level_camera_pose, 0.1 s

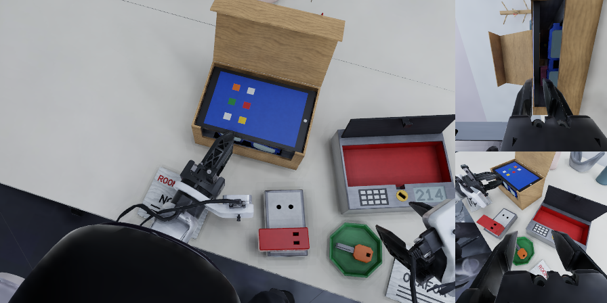R 223 541 82, -42 62 66, 85 1 52, 52. L 6 598 215, 52 0 85, 0 100 0, 14. Camera 669, 0 95 31, 100 0 0
R556635271458562566585501552052 L501650304552500585500600500014

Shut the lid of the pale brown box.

R556635271459562567585501552052 L497648301553501585499600499013
